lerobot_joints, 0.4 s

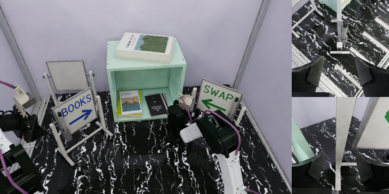R joints 24 122 60 52 65 3, 492 -248 101, 76 -65 -7, -64 -76 7, 76. L joints 38 95 100 -93 59 86, 308 387 267, 55 -65 -52, -76 -65 1, 76. Camera -261 44 926, 73 -6 -68, -9 -100 0
{"right_j1.pos": 24.4, "right_j2.pos": 121.7, "right_j3.pos": 60.4, "right_j4.pos": 52.2, "right_j5.pos": 65.1, "right_j6.pos": 3.1, "right_grip.pos": 87, "left_j1.pos": 38.0, "left_j2.pos": 94.9, "left_j3.pos": 99.5, "left_j4.pos": -92.7, "left_j5.pos": 59.0, "left_j6.pos": 86.5, "left_grip.pos": 88}

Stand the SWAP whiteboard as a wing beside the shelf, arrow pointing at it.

{"right_j1.pos": 24.4, "right_j2.pos": 121.4, "right_j3.pos": 59.4, "right_j4.pos": 51.6, "right_j5.pos": 64.0, "right_j6.pos": 6.5, "right_grip.pos": 88, "left_j1.pos": 38.0, "left_j2.pos": 94.9, "left_j3.pos": 99.5, "left_j4.pos": -92.7, "left_j5.pos": 59.0, "left_j6.pos": 86.5, "left_grip.pos": 88}
